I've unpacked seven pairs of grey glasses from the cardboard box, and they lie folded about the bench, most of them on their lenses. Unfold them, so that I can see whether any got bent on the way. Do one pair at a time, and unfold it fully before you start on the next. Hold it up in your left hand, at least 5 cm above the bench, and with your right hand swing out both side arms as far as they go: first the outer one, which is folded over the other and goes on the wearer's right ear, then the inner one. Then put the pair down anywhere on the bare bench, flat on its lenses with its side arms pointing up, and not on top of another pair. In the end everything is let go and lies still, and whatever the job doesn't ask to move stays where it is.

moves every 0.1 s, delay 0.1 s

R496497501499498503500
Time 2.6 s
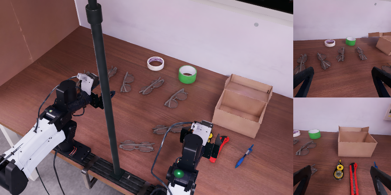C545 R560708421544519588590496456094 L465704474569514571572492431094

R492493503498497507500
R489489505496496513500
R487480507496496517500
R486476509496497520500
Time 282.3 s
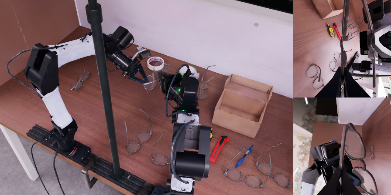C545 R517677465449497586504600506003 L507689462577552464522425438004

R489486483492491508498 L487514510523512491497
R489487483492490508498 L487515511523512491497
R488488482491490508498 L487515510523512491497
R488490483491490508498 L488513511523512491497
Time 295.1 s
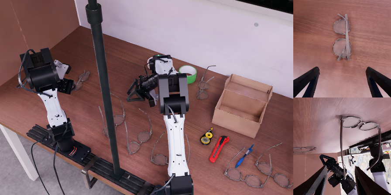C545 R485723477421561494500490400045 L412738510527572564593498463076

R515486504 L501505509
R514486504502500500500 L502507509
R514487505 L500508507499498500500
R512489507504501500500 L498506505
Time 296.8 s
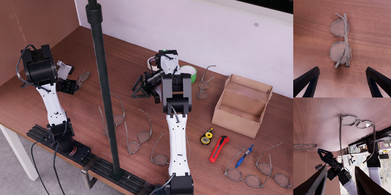C545 R490720476421561493500489401045 L414742514528572564593496463076

R500496502 L495499504
R500496502 L495499504
R500497502 L496499503
R500497502 L497499503
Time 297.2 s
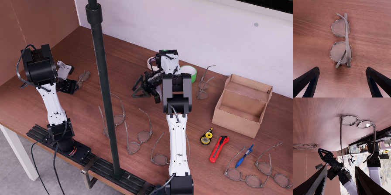C545 R490719477421561494500490401045 L414742514528572564593497463076

R500497501 L497499503
R500497501 L497499503
R500497501 L497499502
R500497501 L497499503
R500497501 L498499502
R500497501 L498499502
R500497501 L498500502
R500498501 L498500502
R500498501 L498500502
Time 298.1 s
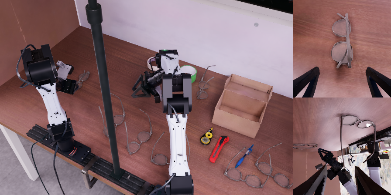C545 R490719477421561494500490401045 L414742515527572564593497464076

L498500501
R500498501 L498499501
hold
L499499501
hold
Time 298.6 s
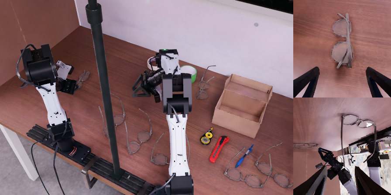C545 R490719477421561494500490400045 L413742515527572564593497464076

L499499501
R500500499 L501504507
L503510514
L505516517
L506519516
L505517514
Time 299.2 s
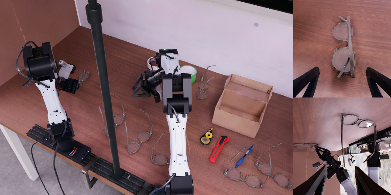C545 R490719477421561494500490400045 L415746520527571565593498463076

L504514511
L503512509499497500500
L503511507
L502509505
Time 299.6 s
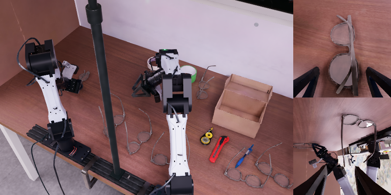C545 R490719477421561494500491400045 L417750524526571565593499464076

L501507503
L501508497497499500500
L502513489495499499500
L502515485494499499500
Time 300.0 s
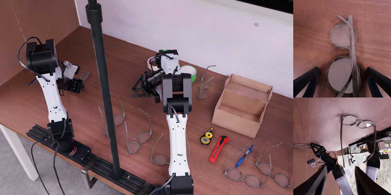C545 R490719477421561494500490401045 L417751525526571565594498465076

L503517483493499499500
L502513488495499499465
L501509494497499500465
L501509493496499499483
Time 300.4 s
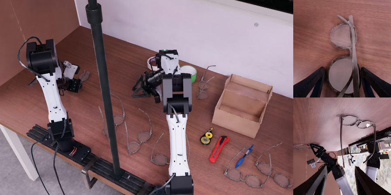C545 R490720477421561494500490401045 L417751525525571565594499465054

L501509492496499499493
L502506495498500499493
L502502497499500499493
R500498501 L500496497500500499490
R500498502 L498489497501500500490
R501497502 L498479495
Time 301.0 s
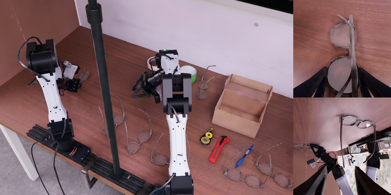C545 R490720477421561494500490401045 L417751525525571565594499465049

R501497502 L499469494502502500490
R504490503504499497500 L508460496503504502490
R507482504506499495500 L517456498504507503490
R507480505507499495500 L518461501505507504490
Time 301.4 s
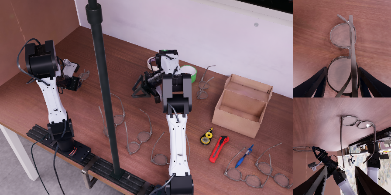C545 R490719476422562493500490401045 L420743522527574562593496463049

R510466506512499494500 L530462499504510505490
R513456505515498493500 L540463494502513505490
R514457505515498492500 L543464492503514505490
R514464505514498492500 L538464494506512505490
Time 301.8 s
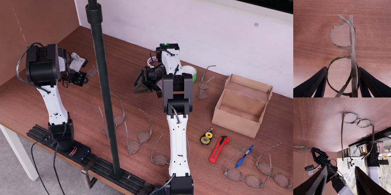C545 R493709477425567499502500400045 L433734519534575556587498451049

R514475504510498492500 L533469492505511505490
R515483502508498492500 L532472489504510504490
R515485503509499492500 L532472489504510504490
R515486502508499492500 L532471488505510504490
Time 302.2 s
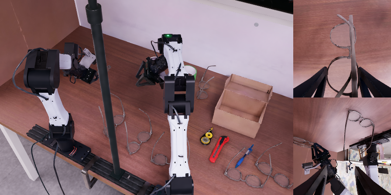C545 R495702477429571503504508400045 L444728515538576553581501441049

R515483501508499492500 L531471487506510504490
R516482501509498492500 L530470486506510503490
R516483501509498491500 L530471485506509503490
R517484500509498491531 L530471484507510503490
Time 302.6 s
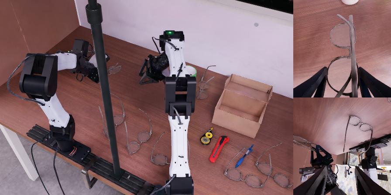C545 R499699477435575506506514401045 L458720509543576548570505429049

R517486500509498491531 L529472482507510502490
R518487500508498491515 L528472481508509502490
R519490499507498490500 L527473480508509502490
R519493498507498490500 L527473478509510502490
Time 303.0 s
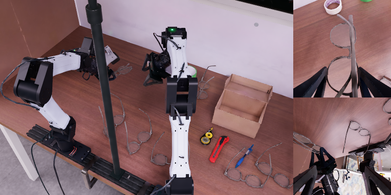C545 R503696477439579509509519402076 L468715503547575546561510421049

R519496497506498490500 L526474478509509501490
R519495495506498489500 L525481475508510501490
R520497497506497489500 L523488472508510502490
R520499499507497488500 L521494469507510502490
